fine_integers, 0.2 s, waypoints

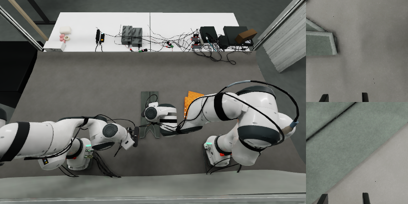R 213 -74 95, 20 -19 -96, 76 -58 28, 40. L 47 137 111, -2 -15 -99, -100 6 1, 39. Camera -63 -5 1060, 39 -2 -92, -2 -100 2
21302,-7435,9517,25799,12726,1465,4006,4705,13709,11143,20739,-22020,1480,3940

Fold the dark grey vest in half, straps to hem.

16001,-10201,10584,24966,18328,2260,4012,6137,12281,8861,20990,-20786,2565,4011
